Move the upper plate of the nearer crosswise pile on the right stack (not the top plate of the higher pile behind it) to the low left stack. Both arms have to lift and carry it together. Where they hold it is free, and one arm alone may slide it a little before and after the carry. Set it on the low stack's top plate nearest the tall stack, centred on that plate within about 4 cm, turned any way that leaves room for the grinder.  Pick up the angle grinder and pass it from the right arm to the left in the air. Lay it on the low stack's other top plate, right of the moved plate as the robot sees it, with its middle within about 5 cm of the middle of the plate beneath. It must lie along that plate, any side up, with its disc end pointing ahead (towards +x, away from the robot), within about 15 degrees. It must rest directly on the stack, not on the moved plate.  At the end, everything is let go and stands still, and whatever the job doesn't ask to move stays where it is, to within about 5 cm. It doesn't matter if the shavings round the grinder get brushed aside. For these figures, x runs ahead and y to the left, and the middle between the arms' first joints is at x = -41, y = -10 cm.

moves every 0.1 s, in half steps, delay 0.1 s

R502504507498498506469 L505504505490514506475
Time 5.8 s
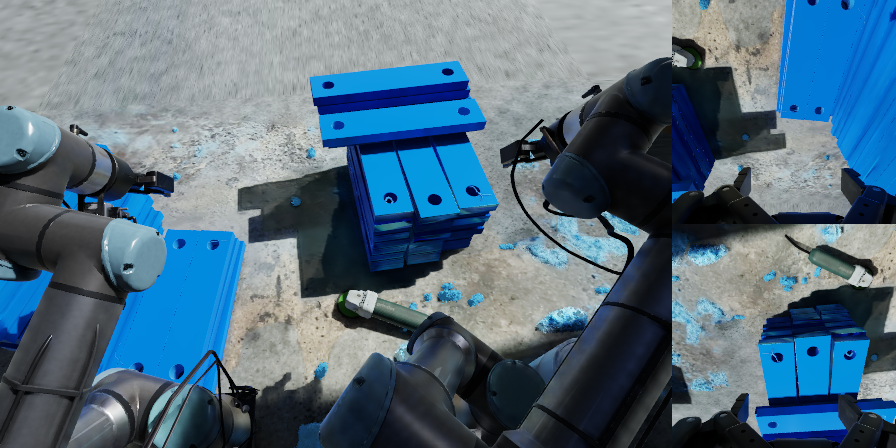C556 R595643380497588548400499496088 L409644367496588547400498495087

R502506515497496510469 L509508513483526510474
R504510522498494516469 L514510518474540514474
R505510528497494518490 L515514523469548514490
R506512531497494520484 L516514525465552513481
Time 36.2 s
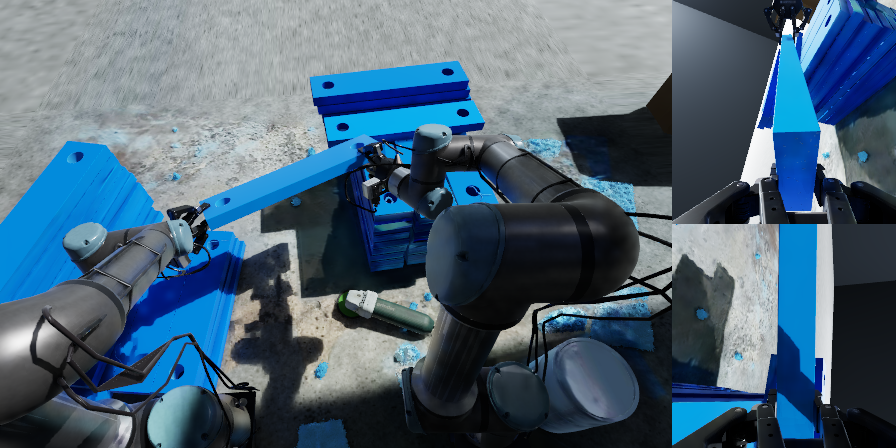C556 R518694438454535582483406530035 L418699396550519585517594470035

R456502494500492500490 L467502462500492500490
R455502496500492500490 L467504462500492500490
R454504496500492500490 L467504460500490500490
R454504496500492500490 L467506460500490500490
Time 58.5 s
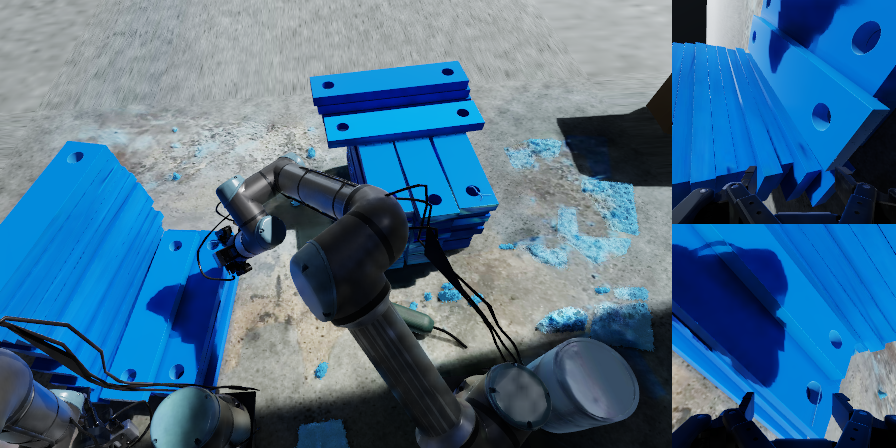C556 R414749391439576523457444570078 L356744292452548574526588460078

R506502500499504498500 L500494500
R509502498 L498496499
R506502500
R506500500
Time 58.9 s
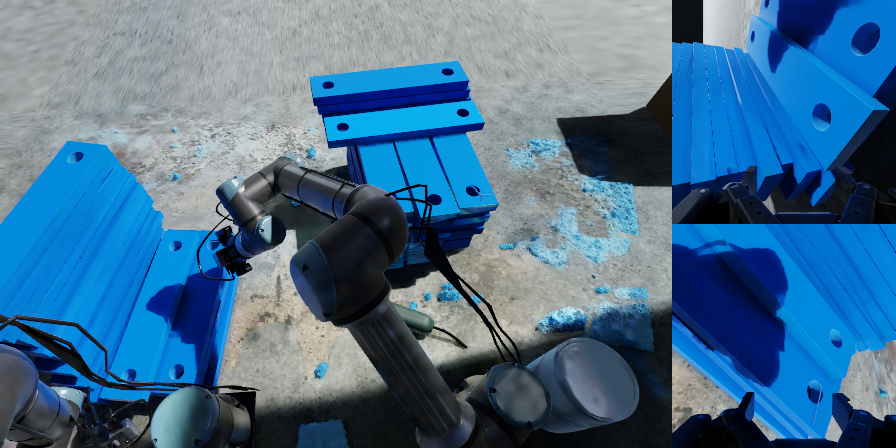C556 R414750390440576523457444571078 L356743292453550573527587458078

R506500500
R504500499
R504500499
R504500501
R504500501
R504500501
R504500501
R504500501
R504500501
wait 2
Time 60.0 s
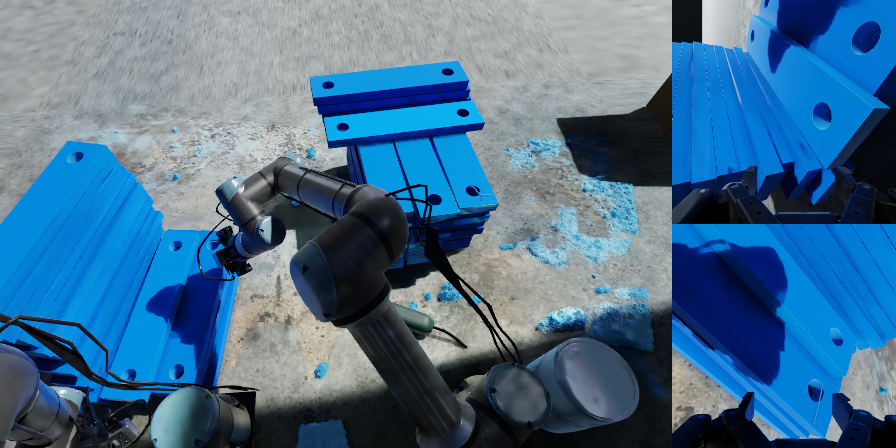C556 R415750390440576524458444571078 L356743292452550573527587458078

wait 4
R510504503498504499500
R539514508495510497500
R585528517492522492500
R641544522488536484500
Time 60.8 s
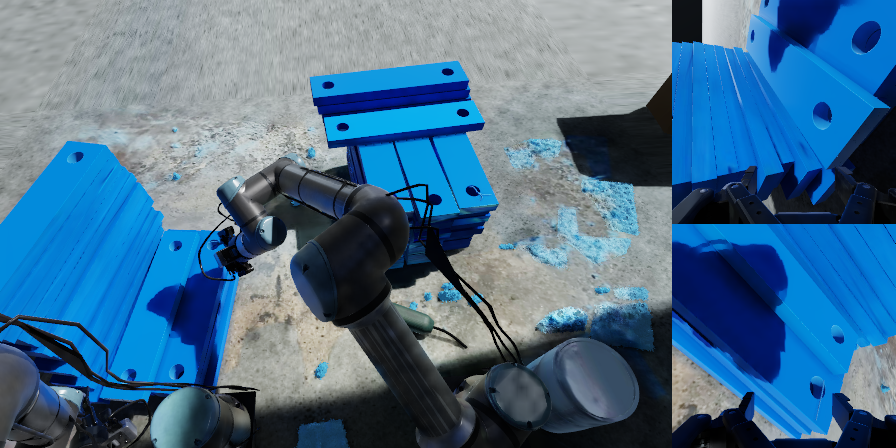C556 R416750391441577524458445573078 L356743292452550573527587458078

R700560521483550479500
R752572510478562473500
R710558505483552479500
R742560487482560476500
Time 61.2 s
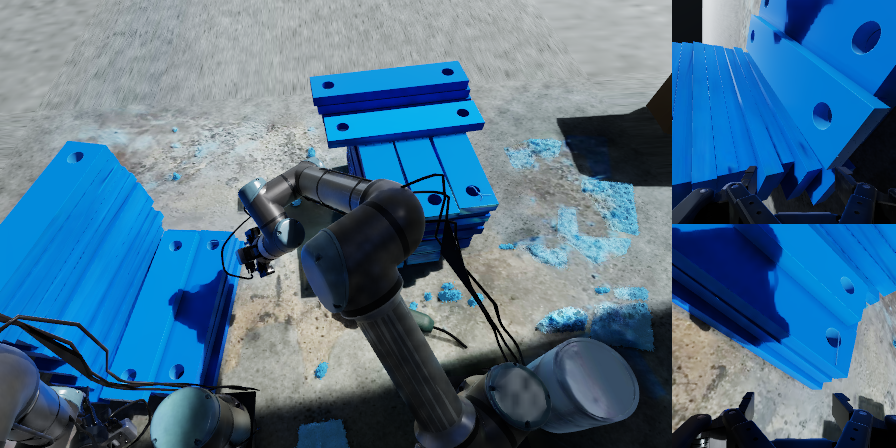C556 R438757393453583529469454583078 L356743292452550573527587458078

R768560465480566474500
R718548466483554479500
R750548441482560474500
R769546415483566473500
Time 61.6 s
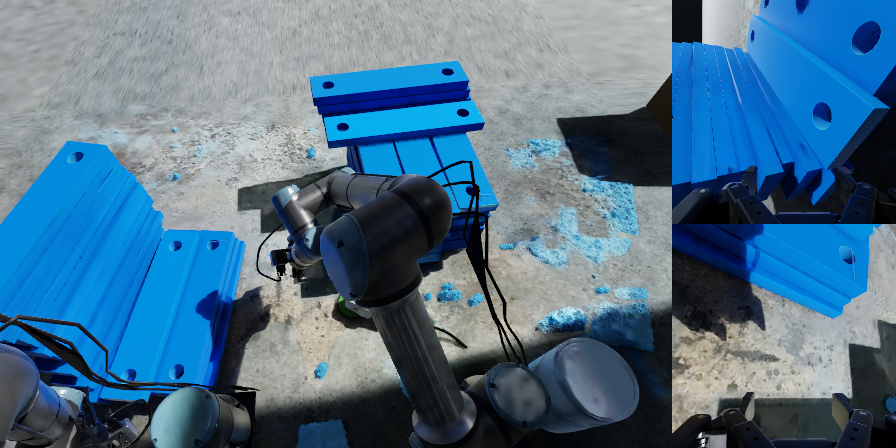C556 R467764391469590532487463592078 L356743292453550573527587458078

R717534426485552477500
R735532404486558475500
R738526384486558475500
R688520404489546480500
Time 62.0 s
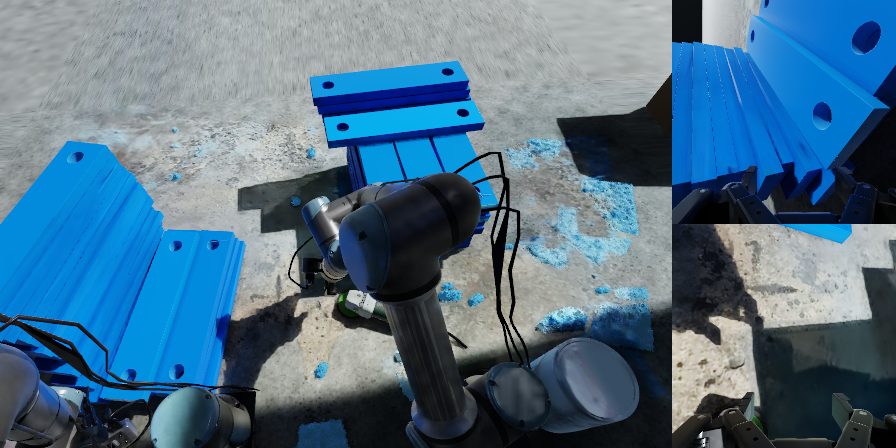C556 R495769381486594531506470595078 L356743292453550573527587458078

R687514391489548480500
R671510387489544480500
R656506391490542483500
R624504407492534485500
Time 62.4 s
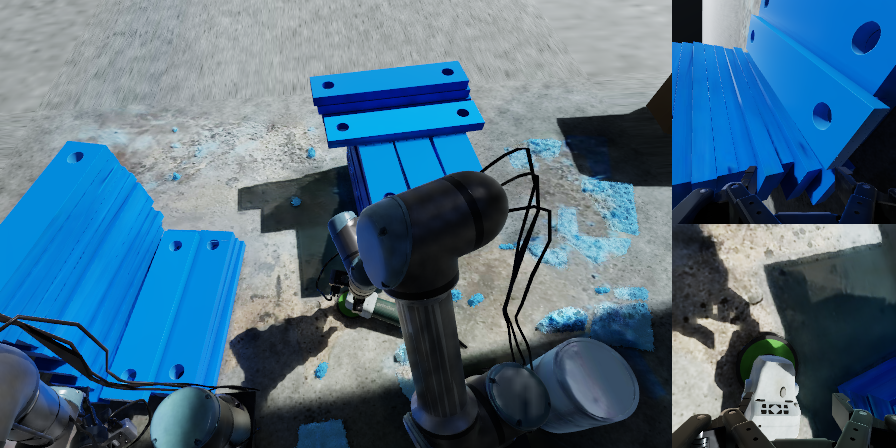C556 R519771368500596528523473594078 L356743292453550573527587458078

R584502436494522490500
R550500462498514493500
R526500480499506498500
R513500491
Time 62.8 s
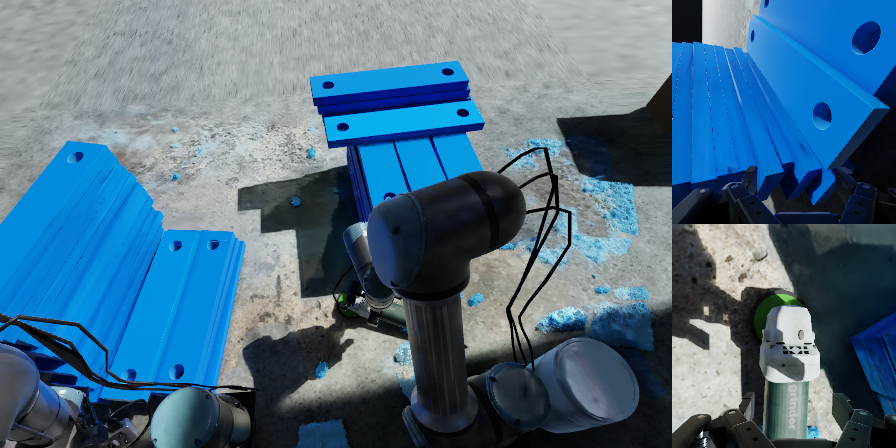C556 R531771359508597524532474591078 L356743292453550573527587458078

R505500497
hold
hold
hold
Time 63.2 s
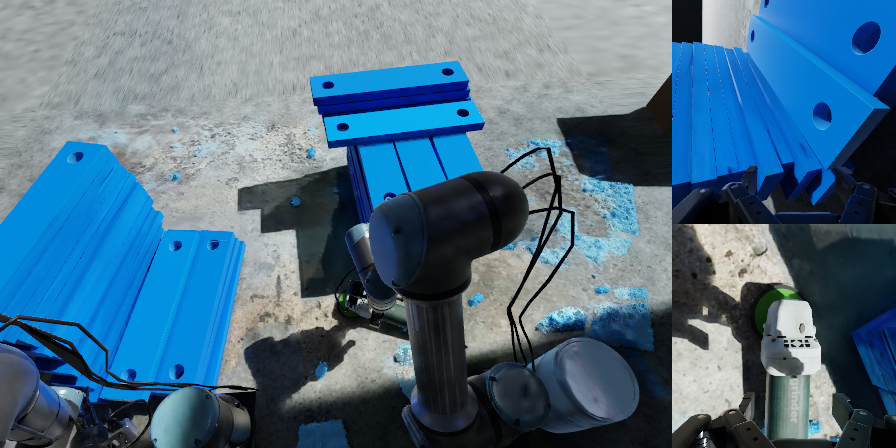C556 R532771358508597524532474591078 L356743292453550573527587458078

hold
R499512504495500503500
R500524506489500503500
R502534509486500505500
R502542509484500504500
R502534507489500503500
R502534507491500502500
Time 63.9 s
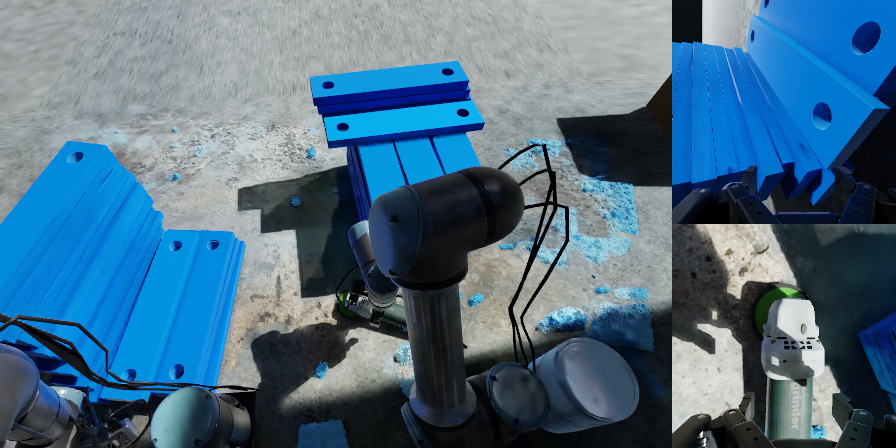C556 R532774359507598520533479592078 L356743292453550573527587458078

R503534505
R501530504
R501532504
R501530504
